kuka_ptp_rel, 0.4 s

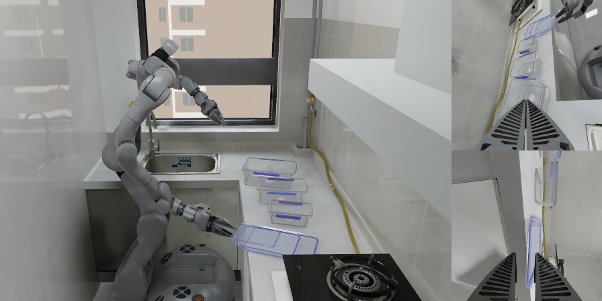R joints -90 -11 -19 -80 -59 -26 -45, 314 -308 15, 91 -31 -27, 25 -9 96, 35. L joints 136 34 -63 -128 2 -36 -37, 281 341 330, 62 -49 -61, -73 -7 -69, 0. Base. Camera 259 -1877 978, 2 94 -34, 100 -2 0

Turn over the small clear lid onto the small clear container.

R: PTP_REL {A1 1.88, A2 0.47, A3 0.06, A4 0.19, A5 -0.26, A6 -0.74, A7 1.16}
R: GRIP(4.3)
